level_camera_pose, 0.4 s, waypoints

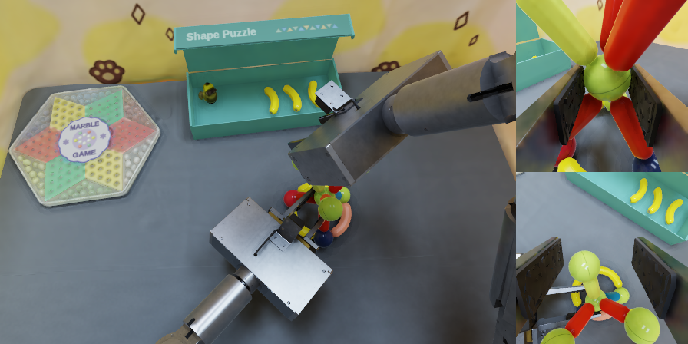R 73 438 255, -33 87 37, 75 0 66, 52. L 99 561 204, 66 19 72, 74 1 -68, 33. Camera 647, -1 91 41, 100 1 0
R518610314467587537575500566052 L525640301566519572574501432033

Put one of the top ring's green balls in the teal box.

R517621310467587537575500566052 L524640301566519573574501433026
